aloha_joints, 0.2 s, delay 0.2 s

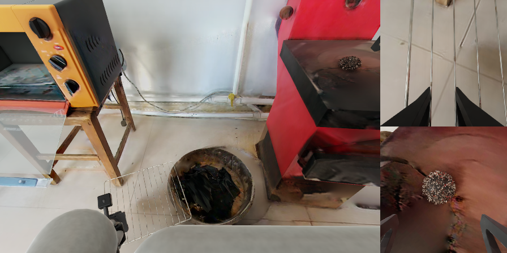R joints -68 63 -33 -73 12 46 -84, 569 -429 673, 34 30 -89, 66 -75 0, 89. L joints 43 13 22 -115 14 35 -2, 322 358 113, 57 21 -80, 35 -94 0, 26. Torso joints 141. Base. Camera 64 61 865, 71 2 -70, 1 -100 -1
[0.758, 0.233, 0.381, -2.012, 0.252, 0.616, -0.031, 0.29, -1.186, 1.094, -0.570, -1.270, 0.208, 0.805, -1.465, 0.99, 0.141, 0.000, 0.000, 0.000]

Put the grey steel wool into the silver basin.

[0.758, 0.233, 0.381, -2.012, 0.252, 0.616, -0.031, 0.00, -1.134, 1.076, -0.570, -1.312, 0.245, 0.819, -1.377, 1.00, 0.141, 0.000, 0.000, 0.000]
